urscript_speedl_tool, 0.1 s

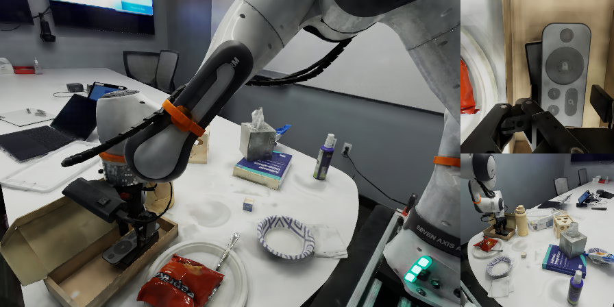R -207 444 400, -4 100 -6, -87 0 50, 59. Camera 489, 3 45 89, 100 -7 0

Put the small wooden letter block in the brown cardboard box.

speedl(in_tool([-0.012, -0.025, -0.139, -0.01, 0.01, -0.03]), a=5)
rq_move(81)
